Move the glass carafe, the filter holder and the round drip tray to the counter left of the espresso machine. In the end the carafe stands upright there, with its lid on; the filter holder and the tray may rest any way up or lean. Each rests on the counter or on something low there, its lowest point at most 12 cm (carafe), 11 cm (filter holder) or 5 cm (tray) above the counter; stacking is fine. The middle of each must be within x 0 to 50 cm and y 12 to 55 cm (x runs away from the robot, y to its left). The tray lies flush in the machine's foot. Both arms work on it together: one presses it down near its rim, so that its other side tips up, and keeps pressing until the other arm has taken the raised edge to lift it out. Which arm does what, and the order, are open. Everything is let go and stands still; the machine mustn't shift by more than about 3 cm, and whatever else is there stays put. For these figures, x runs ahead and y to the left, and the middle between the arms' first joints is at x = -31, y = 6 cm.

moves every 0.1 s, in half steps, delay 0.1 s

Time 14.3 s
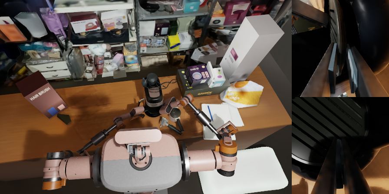C558 R514819421449581530551500586000e614777347 L495817418577541549457590492010e380792321

R508474498
R510470503
R514472503504502504500 L502494500
R516474503504504506500 L502486500
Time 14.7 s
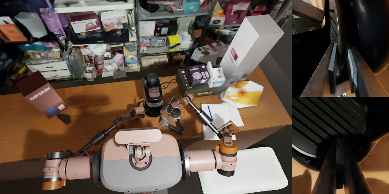C558 R517817420450582529550500586000e615776347 L495817418577541549457590492010e380792321

R520476501504504506500 L500482500
R520478501504502504500 L500480500
R520478499502502504500 L502482500
R520476499502504504500 L502482500
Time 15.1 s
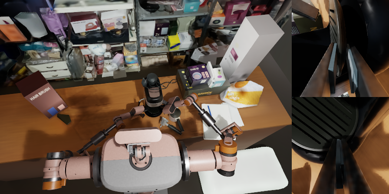C558 R521812419448579532552500585000e620775345 L495814418577541549457590492010e380792322

R520478497504506504500 L502482498
R520478497504508504500 L502482496
R520478495504510504500 L500482494
R518478495504510504500 L500482494
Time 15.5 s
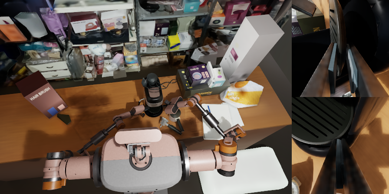C558 R524809418448578535556501583000e624775342 L495810417577541549457590492010e381792322

R518478493504508504500 L501486490500502500491
R520478493502508504500 L501492486
R520480493502510502500 L501492484500504500491
R518480493504510502500 L499494484e488500499
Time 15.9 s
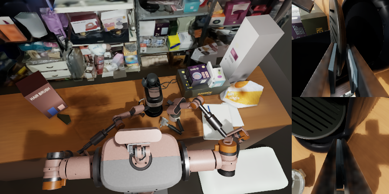C558 R528805416448576539561501579000e627775338 L495808416577541548457590492010e380792321

R518478491504510502500 L499494484
R520478491502510502500 L501494482500502500491
R518478491502510502500 L501496482
R518480491502510502500 L499496482500504500491
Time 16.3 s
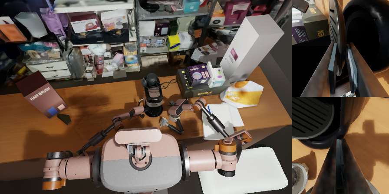C558 R532801414450575544567501574000e630774335 L495806412578541547457590493010e379792320

R519480489502510500500 L499496482
R519480489502512500500 L497496484
R517480489502512500500 L497496484500504500491
R517480487500510500500 L497496484
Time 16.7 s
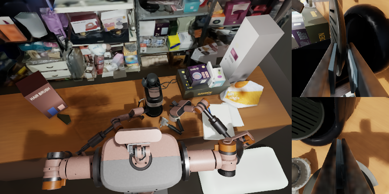C558 R536798412454575548573501568000e632774332 L494806409579541545456590494010e377792319

R517480487500510500500 L493498484500504500491e497504486
R517480487500512498500 L493496484500504500491e497504486
R515482483498512498500 L493496484498504498491
R513482483496510498500 L493496486500506498491
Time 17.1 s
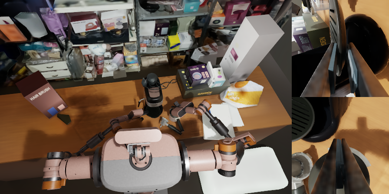C558 R540796409459576551579501561000e633774332 L493806405580542542456590495010e375793317

R511484481494512496500 L491498486500506500491
R509486478494512494500 L491496486500506500491
R507486478492510494500 L491496486500508500491
R507490478490510493500 L489498487500508500491e488498497
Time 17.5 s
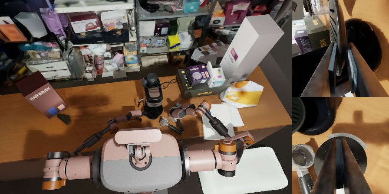C558 R543794404467580550584501554000e631774334 L491806402582542539456590496010e370792318

R505492478490510493514e469508524 L489498487500506500491e492500494
R503494476488508493507e467508522 L489496487498504498491
R503496476488508495505 L489498487500506500491
R503496476488508495505 L487500487500508500491
